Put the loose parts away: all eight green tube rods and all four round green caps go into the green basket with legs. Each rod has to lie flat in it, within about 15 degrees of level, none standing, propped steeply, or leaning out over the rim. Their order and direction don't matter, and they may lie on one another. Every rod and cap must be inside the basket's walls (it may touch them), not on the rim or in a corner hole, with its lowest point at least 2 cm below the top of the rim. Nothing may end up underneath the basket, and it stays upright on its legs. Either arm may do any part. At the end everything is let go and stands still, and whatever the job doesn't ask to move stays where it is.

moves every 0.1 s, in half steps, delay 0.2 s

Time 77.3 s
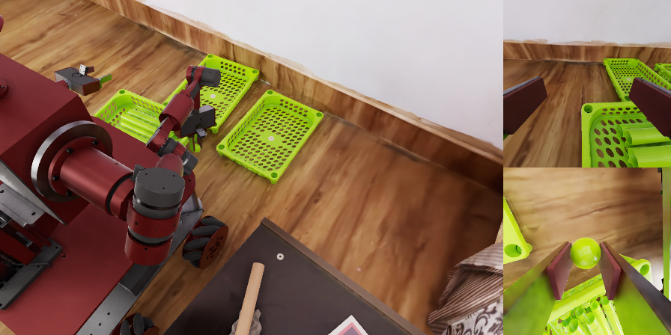C555 R437763456495594467432473432027e430692402 L343737534549533581586499448092e268736410

R372526496513462511490
R398560499511468509490
R425588502509472507490
R462578502506482505490
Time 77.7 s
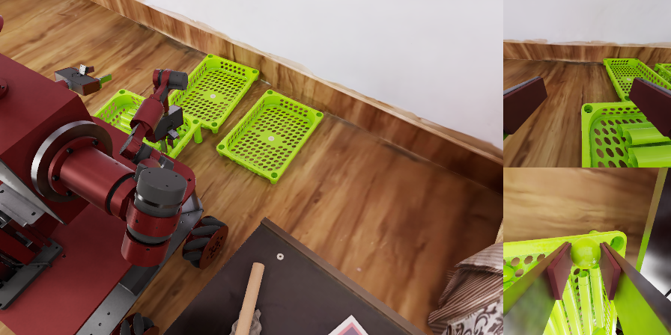C555 R413767455495596473452474416027e417693397 L343737534549533581586499448092e268736410

R486560501504492502490
R498542500
R500530500
R498516500
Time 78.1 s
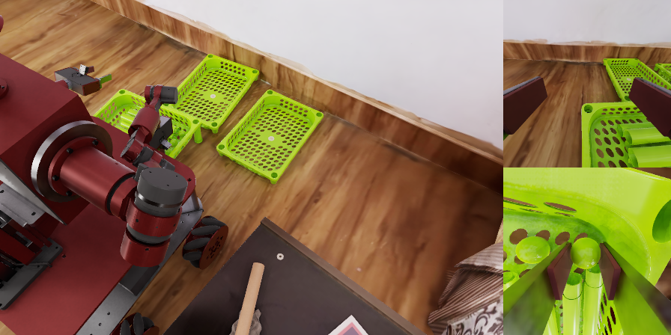C555 R406782456495597477463477410027e418694397 L343737534549533581586499448092e268736410

hold
hold
hold
R500500500500500502515
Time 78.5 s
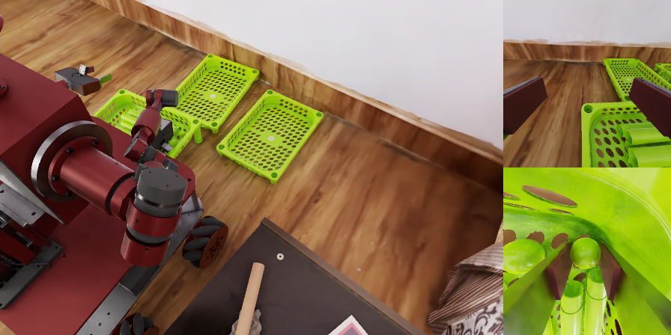C555 R406785455495597477463476410027e420695397 L343737534549533581586499448092e268736410

R500500500500500500515
R500500500500500500510
hold
hold
hold
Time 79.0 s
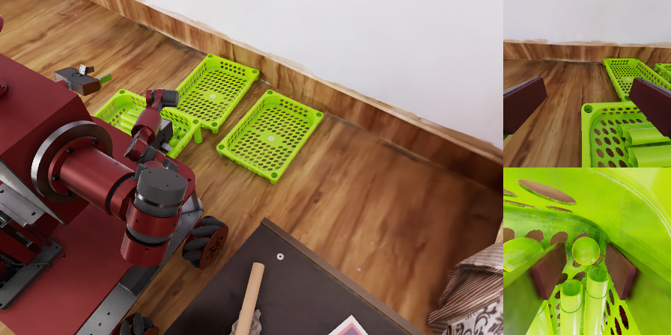C555 R405785455495597476463476410042e419695397 L343737534549533581586499448092e268736410

R500478500
R500456502
R497426510
R493404513
R490398521
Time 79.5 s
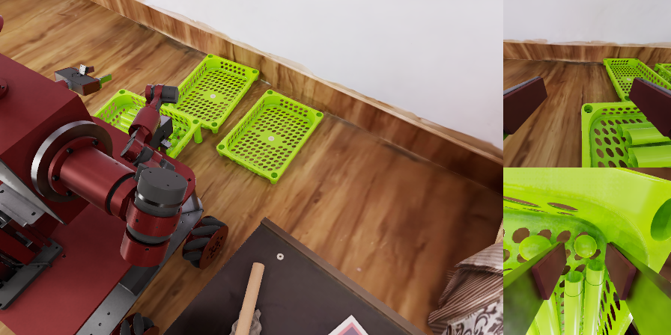C555 R405776456494597476463476410042e417692397 L343737534549533581586499448092e268736410

R489400527
R491424525
R494446523
R497472512
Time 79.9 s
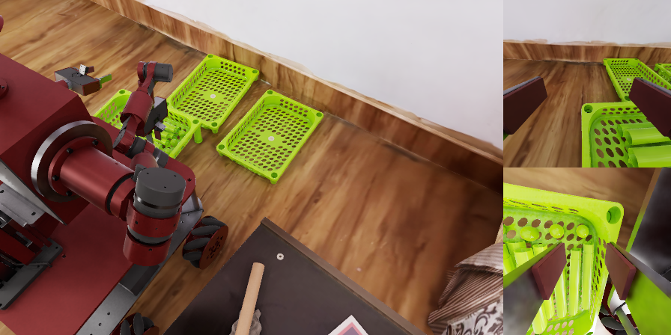C555 R403756461495597477463477410042e414686400 L343737534549533581586499448092e268736410

R500492504
hold
hold
hold
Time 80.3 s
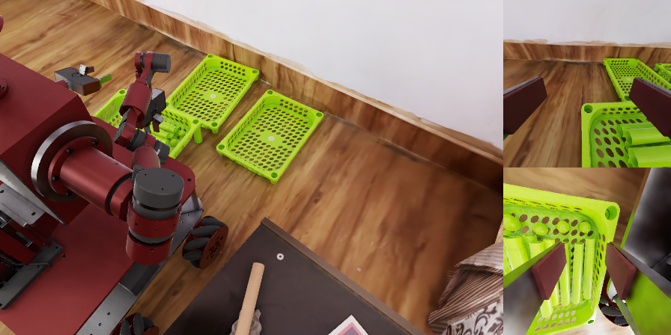C555 R403752463495597477463477410042e415683402 L343737534549533581586499448092e268736410

hold
hold
hold
hold
